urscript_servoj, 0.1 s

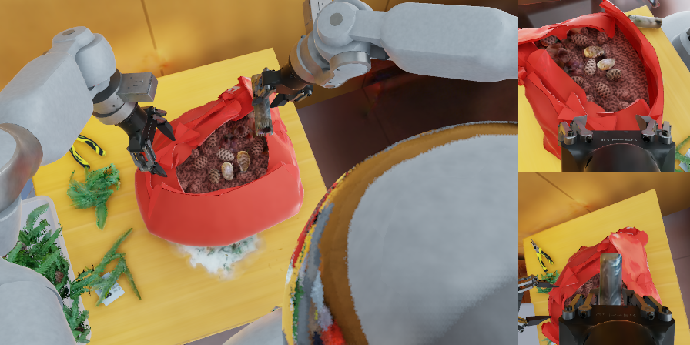R joints -3 48 -65 85 143 -21 39, 523 -116 259, 23 33 -92, -23 -89 -38, 35. L joints 0 -75 82 -37 -26 -11 63, 516 77 180, -23 -29 -93, -88 47 7, 77. Camera 10 80 1289, 35 -13 -93, -34 -94 0
servoj([-0.0500, 0.8449, -1.1325, 1.4796, 2.4902, -0.3654, 0.6874]) # right
rq_move(168) # right
servoj([0.0053, -1.3163, 1.4359, -0.6427, -0.4581, -0.1870, 1.0997]) # left
rq_move(61) # left

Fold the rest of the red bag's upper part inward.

rq_move(255) # right
servoj([0.0321, -1.3562, 1.4333, -0.5510, -0.4653, -0.2074, 1.1152]) # left
rq_move(59) # left
